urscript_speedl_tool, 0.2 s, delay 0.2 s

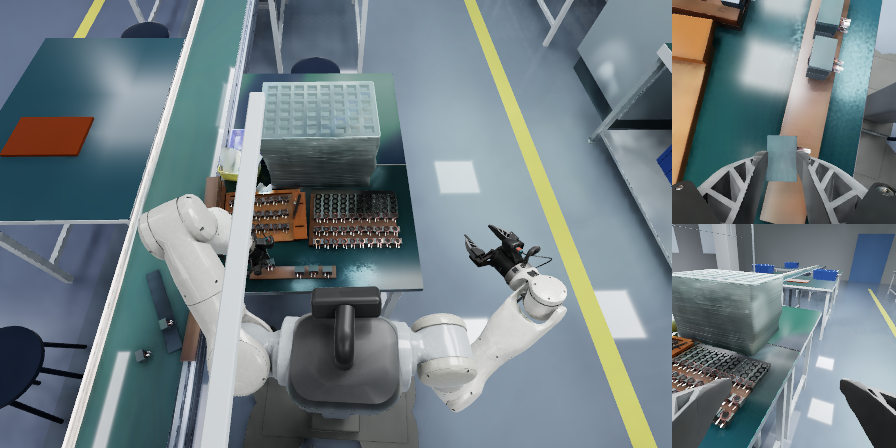R 431 920 505, -37 27 89, 92 -3 39, 82. L -217 1128 509, 31 95 9, 25 1 -97, 21. Camera 1204, 1 86 50, 100 -2 0

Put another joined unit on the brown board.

speedl(in_tool([0.000, 0.000, 0.000, 0.00, 0.00, 0.00]), a=5) # right
rq_move(0) # right
speedl(in_tool([0.023, 0.008, 0.008, -0.02, 0.02, 0.13]), a=5) # left
rq_move(255) # left
